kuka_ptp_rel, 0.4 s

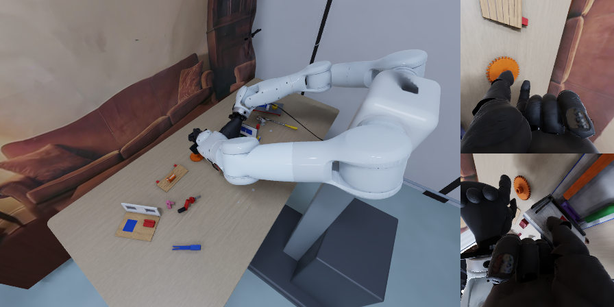R joints -24 -73 2 -53 -101 -37 -43, 508 42 111, 0 5 -100, -2 -100 -5, 4, tips 16 -140 182, 9 -155 184, -6 -136 119, 4 -135 105, 26 -135 103. L joints 19 -71 23 -48 57 2 2, 649 127 58, 16 20 -97, 77 -63 0, 33, tips 13 132 192, 17 175 190, -2 143 106, 14 142 90, 40 133 86. Camera 75 610 843, 39 -54 -75, -81 -59 0

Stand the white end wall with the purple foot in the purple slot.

R: PTP_REL {A1 -0.30, A2 -0.45, A3 -0.23, A4 0.93, A5 -0.35, A6 0.52, A7 -0.48}
R: GRIP(0.0)
L: GRIP(35.2)
